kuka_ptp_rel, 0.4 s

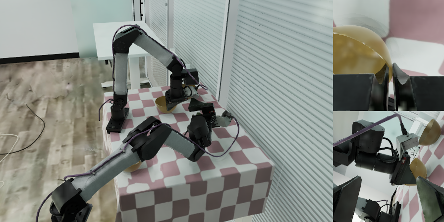R joints 44 164 118 69 -42 89, 371 243 139, 3 95 30, 31 27 -91, 86. L joints 10 96 57 -48 -15 -7, 241 394 45, 0 27 -96, 30 -92 -26, 5. Camera 336 -804 725, -8 86 -50, 100 9 0

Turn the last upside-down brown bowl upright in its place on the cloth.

R: PTP_REL {A1 -0.04, A2 -0.19, A3 -0.47, A4 0.15, A5 0.33, A6 -0.11}
R: GRIP(86.8)
L: PTP_REL {A1 0.02, A2 -0.24, A3 -0.04, A4 -0.06, A5 0.15, A6 -0.08}
L: GRIP(0.0)
